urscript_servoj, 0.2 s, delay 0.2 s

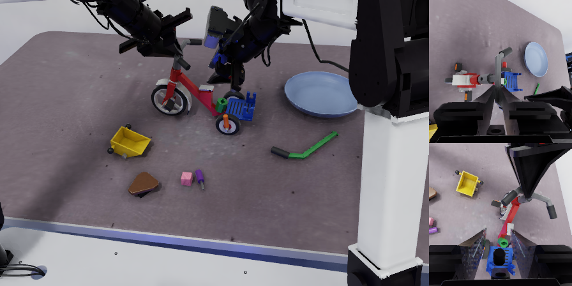R joints 28 109 95 -42 -26 -66, 389 -7 165, 21 63 -75, 94 8 33, 38. L joints -25 102 90 -37 11 -34, 428 75 184, 48 -43 -76, -3 -88 48, 10. Camera -250 -122 550, 74 13 -66, 17 -99 -1
servoj([0.4867, 1.8945, 1.6504, -0.7404, -0.4554, -1.1432]) # right
rq_move(145) # right
servoj([-0.4278, 1.7833, 1.5662, -0.6527, 0.1858, -0.5858]) # left
rq_move(227) # left

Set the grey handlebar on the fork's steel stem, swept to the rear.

rq_move(144) # right
servoj([-0.4225, 1.7852, 1.5507, -0.6365, 0.1939, -0.5756]) # left
rq_move(255) # left
